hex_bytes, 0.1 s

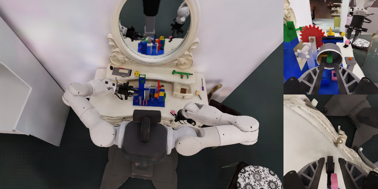R 282 1208 453, -17 97 20, -76 0 -64, 31. L -23 1124 608, 94 34 -5, -5 -2 -100, 20. Camera 1242, 1 88 47, 100 -1 0

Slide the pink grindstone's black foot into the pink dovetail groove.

7FF8038198008008009E9800800800800800800C32
